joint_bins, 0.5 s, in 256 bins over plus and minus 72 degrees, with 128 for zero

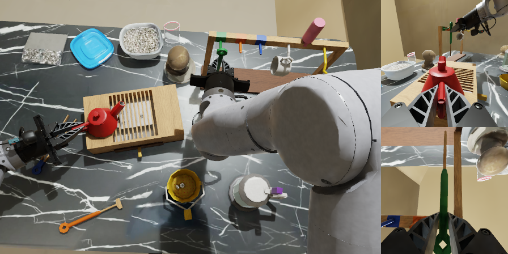R joints 30 -97 -72 -106 -5 52 26, 551 -90 209, 91 -6 -41, 7 100 0, 10. L joints -85 32 109 -71 -56 -28 -62, 387 275 116, 52 -84 -14, -85 -53 0, 9. Camera 164 3 854, 30 -3 -95, 3 -100 4

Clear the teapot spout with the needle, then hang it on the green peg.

124 128 127 132 127 128 126 0 128 128 128 128 128 128 128 0
